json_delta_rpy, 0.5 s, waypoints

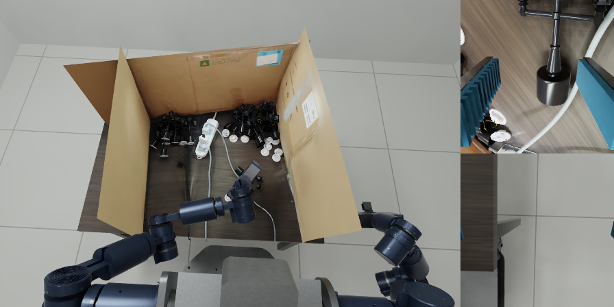R 311 -421 164, 32 2 -95, 4 -100 -1, 92. L 474 -19 72, 47 -12 -87, -69 56 -45, 47. Camera 76 50 1221, 40 0 -92, 5 -100 2

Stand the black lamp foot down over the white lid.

{"right": {"position": {"x": 0.3, "y": -2.1, "z": 0.9}}, "left": {"position": {"x": 15.7, "y": 7.4, "z": -38.0}, "rotation": {"roll": 4.1, "pitch": 4.1, "yaw": 1.4}, "grip": 0.49}}
